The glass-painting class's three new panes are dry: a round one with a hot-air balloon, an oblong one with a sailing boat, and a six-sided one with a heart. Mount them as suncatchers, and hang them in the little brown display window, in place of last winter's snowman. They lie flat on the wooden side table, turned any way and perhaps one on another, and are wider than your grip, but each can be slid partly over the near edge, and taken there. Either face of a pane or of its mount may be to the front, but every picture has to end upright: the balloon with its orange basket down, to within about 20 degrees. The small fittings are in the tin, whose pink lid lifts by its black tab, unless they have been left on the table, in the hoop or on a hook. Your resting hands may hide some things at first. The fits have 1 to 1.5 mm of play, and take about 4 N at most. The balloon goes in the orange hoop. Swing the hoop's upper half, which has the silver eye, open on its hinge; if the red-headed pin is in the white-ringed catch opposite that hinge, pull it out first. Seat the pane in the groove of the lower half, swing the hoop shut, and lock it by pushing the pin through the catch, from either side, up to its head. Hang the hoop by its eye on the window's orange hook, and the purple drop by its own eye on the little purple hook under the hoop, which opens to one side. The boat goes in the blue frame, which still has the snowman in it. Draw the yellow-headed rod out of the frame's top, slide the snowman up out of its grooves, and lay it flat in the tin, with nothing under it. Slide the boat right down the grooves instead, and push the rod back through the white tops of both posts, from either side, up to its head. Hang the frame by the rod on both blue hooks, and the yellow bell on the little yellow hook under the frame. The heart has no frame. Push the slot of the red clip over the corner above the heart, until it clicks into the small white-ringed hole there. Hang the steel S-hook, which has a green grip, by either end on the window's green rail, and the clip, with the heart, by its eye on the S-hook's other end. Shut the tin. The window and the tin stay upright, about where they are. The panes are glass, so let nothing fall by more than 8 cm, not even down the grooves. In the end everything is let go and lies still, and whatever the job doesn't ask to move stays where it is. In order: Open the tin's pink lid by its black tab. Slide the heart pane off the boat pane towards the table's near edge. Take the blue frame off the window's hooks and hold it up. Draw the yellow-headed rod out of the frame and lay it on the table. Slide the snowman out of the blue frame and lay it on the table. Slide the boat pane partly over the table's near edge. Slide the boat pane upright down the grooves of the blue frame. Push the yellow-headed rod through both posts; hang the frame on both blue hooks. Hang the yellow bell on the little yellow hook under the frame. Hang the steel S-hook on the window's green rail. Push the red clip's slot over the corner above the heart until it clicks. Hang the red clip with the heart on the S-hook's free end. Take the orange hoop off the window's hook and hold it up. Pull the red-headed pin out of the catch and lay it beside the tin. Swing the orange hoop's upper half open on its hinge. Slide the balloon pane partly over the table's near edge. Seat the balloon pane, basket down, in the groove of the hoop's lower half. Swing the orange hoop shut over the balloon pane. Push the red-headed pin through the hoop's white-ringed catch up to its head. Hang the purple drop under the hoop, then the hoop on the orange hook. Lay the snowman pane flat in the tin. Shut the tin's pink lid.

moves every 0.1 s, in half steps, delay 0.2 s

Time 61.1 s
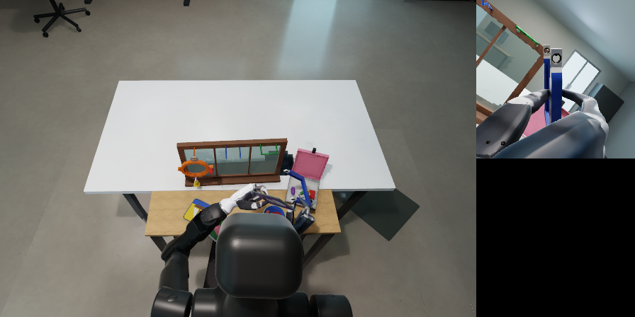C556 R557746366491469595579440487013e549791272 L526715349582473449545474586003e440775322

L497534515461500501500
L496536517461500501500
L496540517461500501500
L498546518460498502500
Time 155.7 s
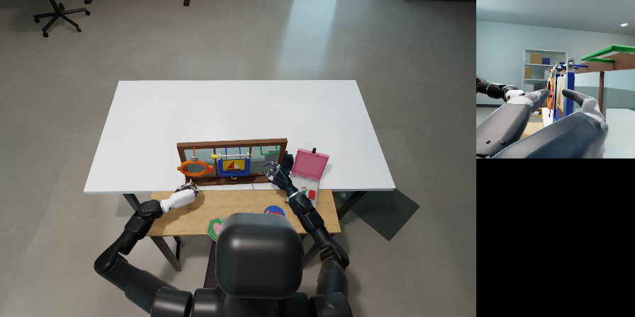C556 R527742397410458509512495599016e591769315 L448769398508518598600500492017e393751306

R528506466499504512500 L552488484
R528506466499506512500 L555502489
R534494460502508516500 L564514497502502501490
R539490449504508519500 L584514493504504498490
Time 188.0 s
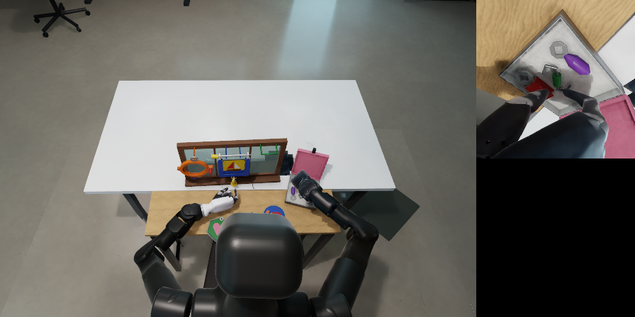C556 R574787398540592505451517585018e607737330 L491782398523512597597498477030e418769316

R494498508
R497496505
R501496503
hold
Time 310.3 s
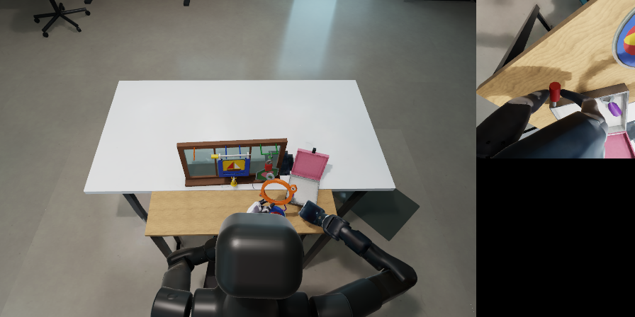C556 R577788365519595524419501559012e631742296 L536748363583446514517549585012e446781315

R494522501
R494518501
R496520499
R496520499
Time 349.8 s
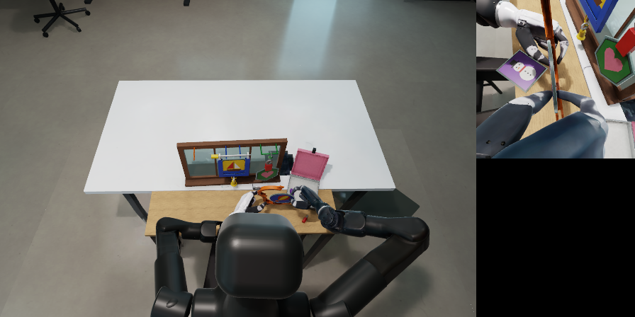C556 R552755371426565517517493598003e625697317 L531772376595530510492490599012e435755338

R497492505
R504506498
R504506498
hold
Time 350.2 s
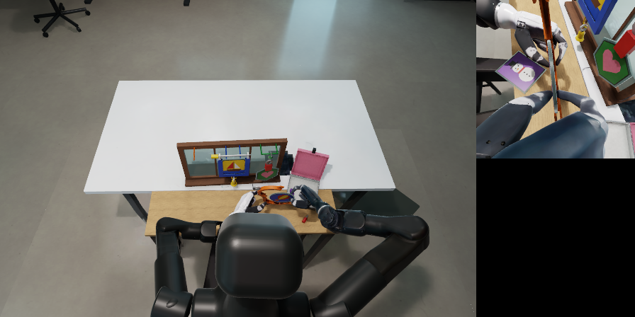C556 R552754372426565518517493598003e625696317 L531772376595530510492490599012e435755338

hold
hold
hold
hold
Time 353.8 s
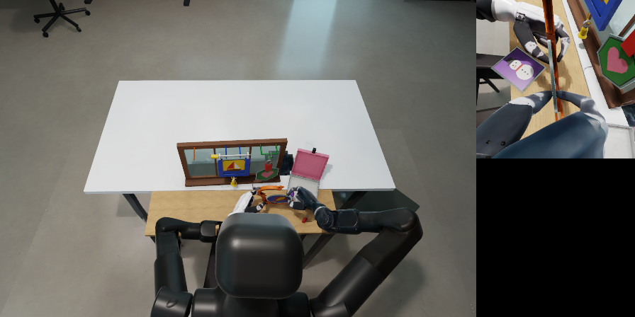C556 R550758373426565517514490598003e621695322 L530773376595530511492490599012e435755338

R505492503 L498504503
R503496502 L495506504
R502496501 L498506503
L496506502
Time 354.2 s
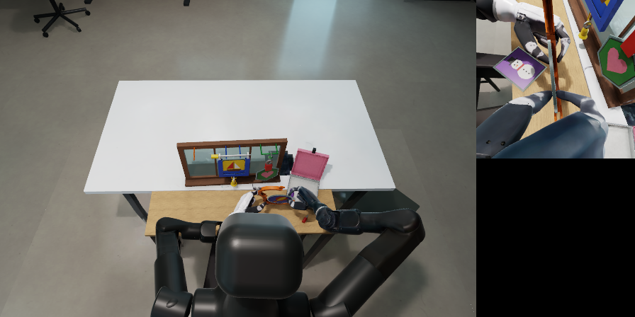C556 R550757373426566517514490599003e621694321 L531772376595530511492490599012e435755338

R501496503 L496506502
R501498503 L496506502
L498504503
L498504503
L498502503
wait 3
R499504502
R496506502
R493512503
R493516503
R492520502
R493520500
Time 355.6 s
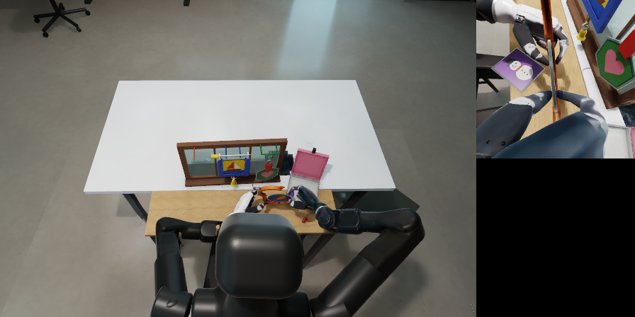C556 R550757374426565518514489598003e621695322 L531772376595530511492490599012e435755338

R493520500
R493520500e487504516
R493520500e487506516
R489518502
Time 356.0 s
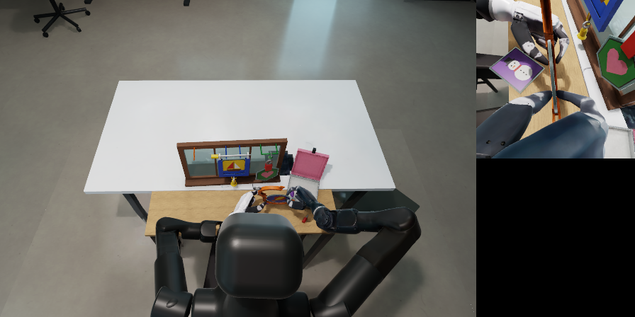C556 R549760374426565518515489598003e619696324 L531772376595530511492490599012e435755338

R490510501
R496508499
R497506498
R497506498
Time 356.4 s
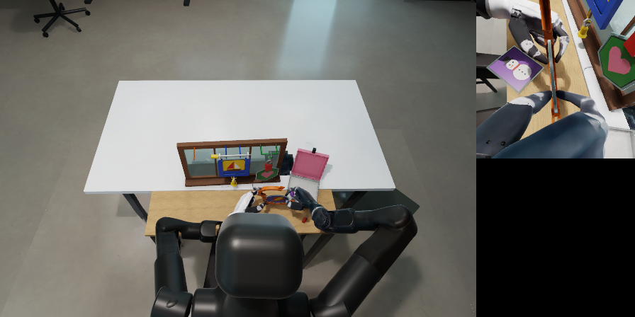C556 R548762375426565518514489598003e618697325 L531773376595530510492490599012e435755338

R497506498
R497506498
R497504498
hold
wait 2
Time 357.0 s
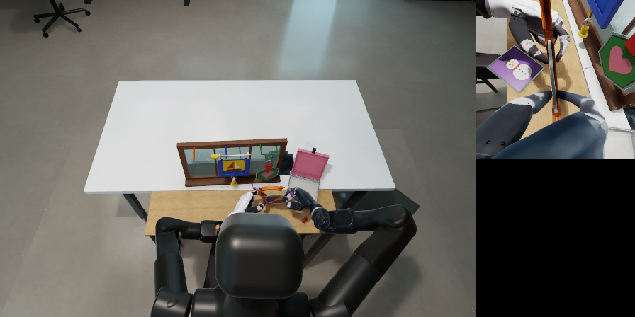C556 R548762375426565518514489598003e618697326 L530773376595530511492490599012e435755338

R500502500500498500520
R500500500500498500520
R501500498500500500512
hold
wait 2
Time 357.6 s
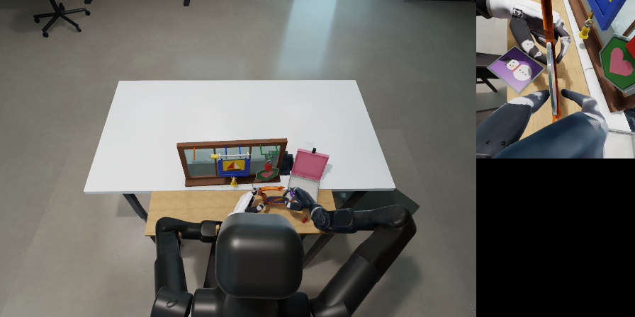C556 R547762375426565517513489599014e618697325 L530773376595530511492490599012e435755338

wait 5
R517486497
R534470492
R554454490502500497500
R565442495506498494500
R569440498509498494500
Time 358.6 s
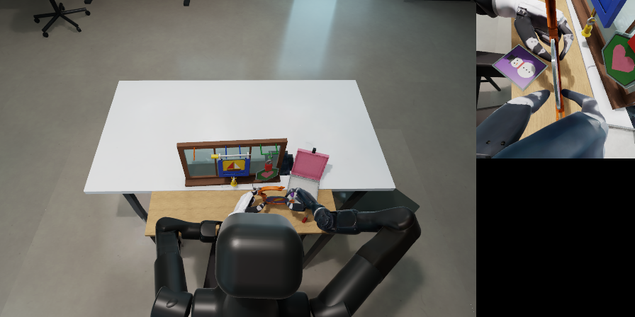C556 R552760372426566515512491599015e621694321 L531773376595530511492490599012e435755338

R569452505515494484495
R567464508519488474495
R560470511522486471495
R557472511522486471500
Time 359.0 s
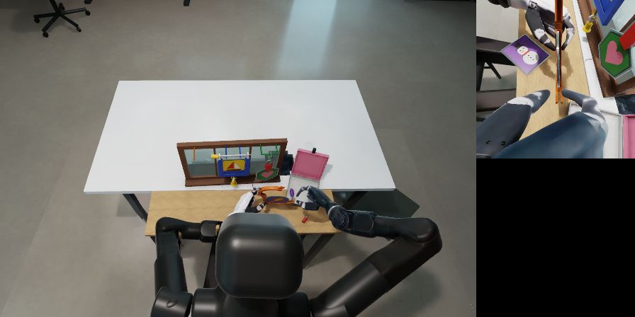C556 R562753371432573514502483599015e627688311 L531773376595530511492490599012e435755338

R544474510520486470500 L498502503490500493492
R534476510520486470500 L497504508479500488492
R518474509523482469500 L498506511473502487492e493486507
R511476509522482471500 L497506512473502487492e493480510
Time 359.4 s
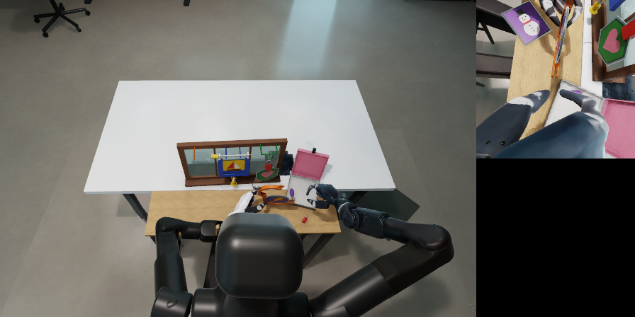C556 R571750371447583516485472595012e629684306 L531772376596527508493496600012e434755338

R503478509520482470500 L494506516476502489492
R497478508518482469500 L494502516477502487492
R491478506520482470500 L495498511486500493492
R484478506520480470500 L496496507e499486509
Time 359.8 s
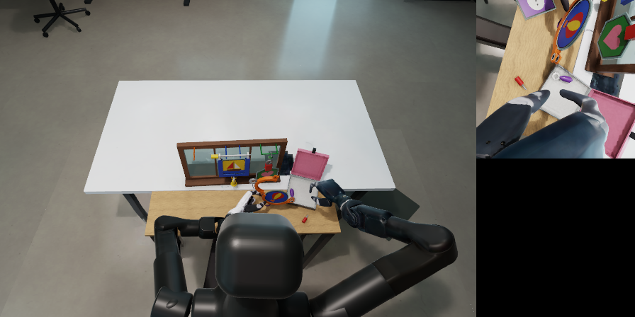C556 R573748373464590523468465588012e628680305 L531774378598520502495517598012e434753339

R481480504518478469500 Le501484510
R478480504518478469500
R474478507520480470500
R472480506518480469500
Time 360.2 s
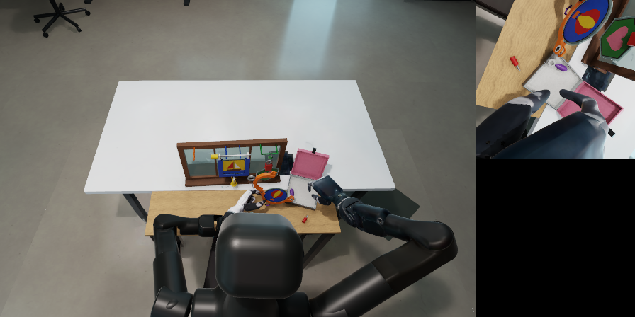C556 R572745374480593531449463577012e626677306 L531774378598519502495519598012e433752339

R469482503518478469491
R469480503518478469491
R469480503518478469500
R466480504518478469500e519540503
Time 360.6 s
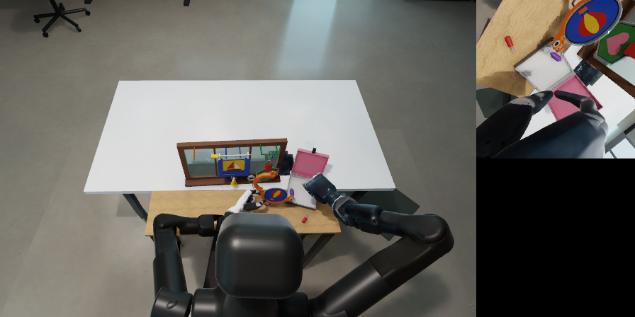C556 R568742374495591541432467565000e623675309 L530774379598519502494519598012e433751340

R466480504520480470500e543586500 Le503488507
R506526492510492471500e529566507 Le503488507
R522564486498496467500
R482514495510484471500
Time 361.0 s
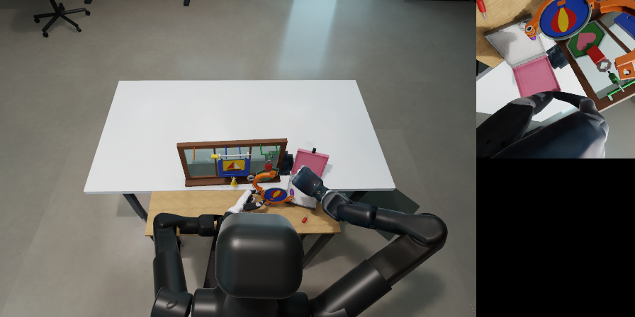C556 R561736376508583555416476549000e623678312 L530774378598519502495519598012e433750340

R463490495515480469500
R458484491518478469500e481504528
R454486486517478471500e480508530
R461500483513480470500
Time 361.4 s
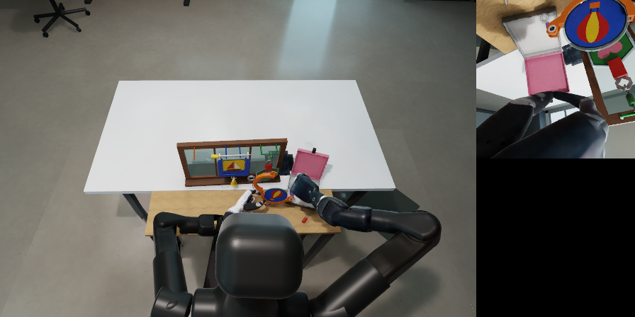C556 R557735376518573566408490537000e621680315 L530774379598519502495519598012e433750340

R457506481512480467500
R448492485517478468500
R434482487518476469500e457508546
R430482490518476469500e455516549
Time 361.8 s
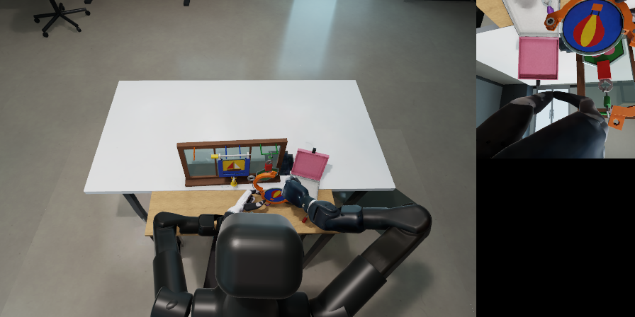C556 R551734374525562575404507526000e616680321 L530774379598519502495519598012e433750341

R430502494514478468500
R427514497510480466500
R411496508514478471500e418504558
R412486514517478475500e421504551
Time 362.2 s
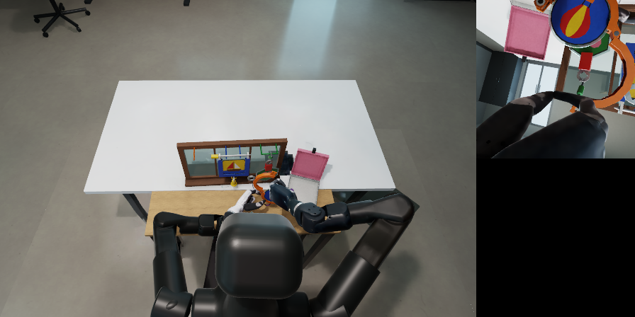C556 R539732373526547584405525515000e606681330 L530774379598519502495519598012e433750341

R426498514510484481500
R457506507504492486500
R460494507507492490500
R463492509508492488500
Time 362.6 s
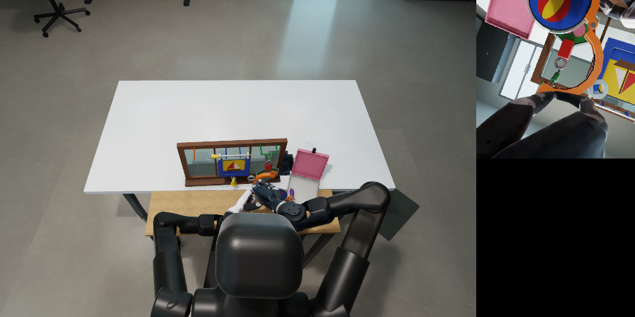C556 R527731375523537590407537508000e594680337 L530774379598519502495519598012e433750341

R465492510507492490500
R468492508506494492500
R474492507506496492500
R478494504504496493500
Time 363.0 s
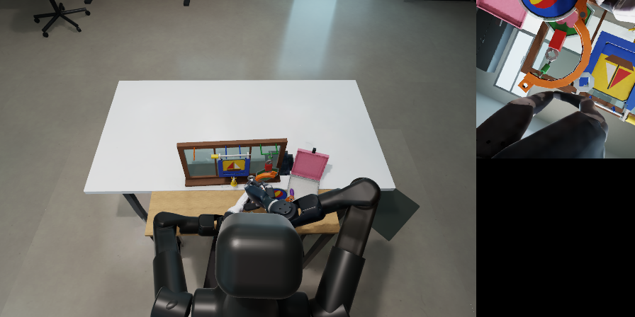C556 R521730377521533592409542506000e588679339 L530774379598519502495519598012e433750341

R481496504504496493500e481500507
R482496505504496493500
R481496507503496495500
R485498504
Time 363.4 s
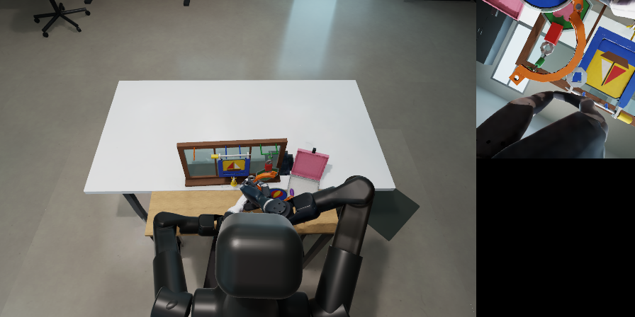C556 R518729378520530593411546505000e585678340 L530774379598519502495519598012e433750341

R492496502
R494496501
R497496501
R497496501
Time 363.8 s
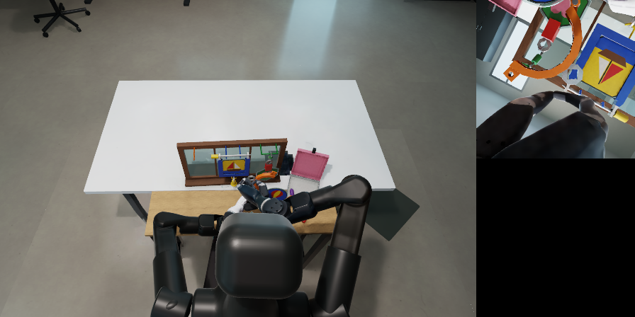C556 R517729378520529594412547504000e583678341 L530774379598519502495519598012e433750341

R497498501
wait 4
R516490523503500509500
R532480545504500519500
R545490556502506516500
R546502554499510509500
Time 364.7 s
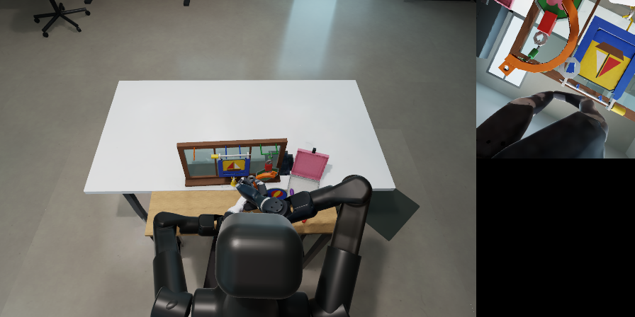C556 R516726381514527595409542501000e585679340 L530774379598519502495519598012e433750341

R539510531497508515500
R542514513500506522500
R553522504498506528500
R557526497496506531500
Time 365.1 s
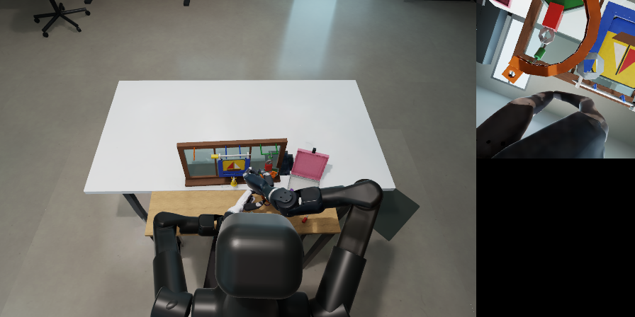C556 R522725389515527595406533506000e594683338 L530774379598519502495519598012e433750341

R563530496497508534500
R565534495496510538500e585598465
R567540494497510541500e584614460
R577562493491510539500
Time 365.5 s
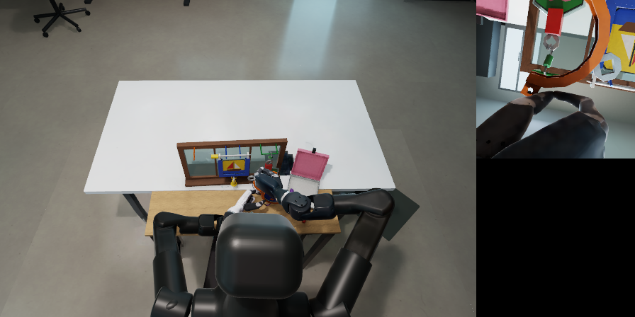C556 R529725388509526596401509507000e606694334 L530774379598519502495519598012e433750340

R573576491487510537500
R567570489490510537500e556612444 L502492501
R558570488492508538500e549622441 L504492501
R557588487489508538500 L503498499
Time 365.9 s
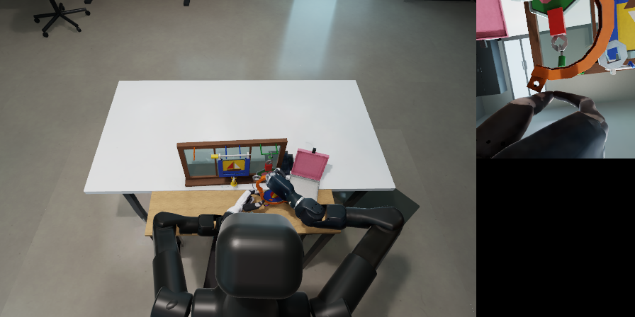C556 R538728387503526597402480509000e617712327 L530774379598520502494519598012e433750340

R555596489487510537500
R548584489491510539500
R540594486488508540500
R531610482483506539500
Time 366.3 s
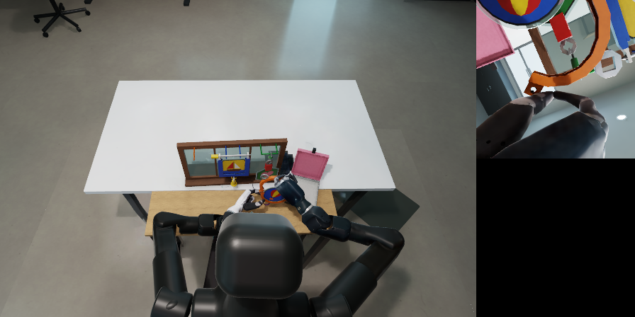C556 R546733387499523597412454510000e622733316 L530774379598519503494519598012e433750340

R522606481486506539500e466640413
R512594482488504533500e459622420
R504578483487502523500
R498564484490502519500
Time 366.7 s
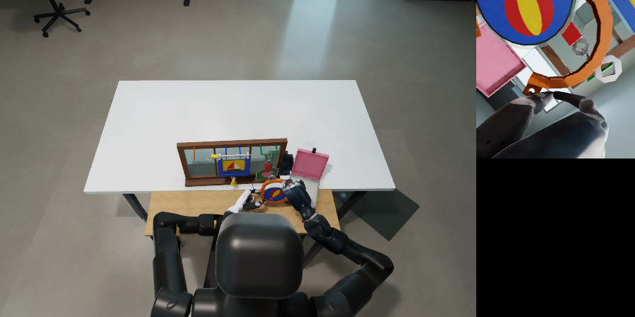C556 R552744386496523597426434512000e619754304 L530774379598519503494519598012e433750340

R496548488493500517500
R493542488493500517500e462558460 L503496499
R491536489493498510500e462554463 L503496499
R489540488492498512500 L504498498
